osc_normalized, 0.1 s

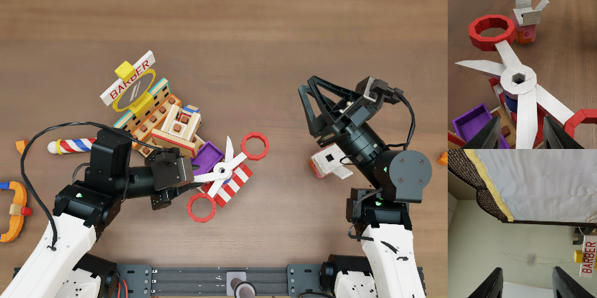R 302 -147 348, 72 66 20, 11 18 -98, 38. L 201 47 164, 20 -86 -47, -98 -21 -2, 32. Camera 32 -2 896, 29 -1 -96, 0 -100 1

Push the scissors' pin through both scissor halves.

[-0.003, 0.003, 0.000, 0.005, -0.002, 0.002, 0.19, -0.003, 0.027, 0.011, 0.000, 0.000, 0.000, 0.30]
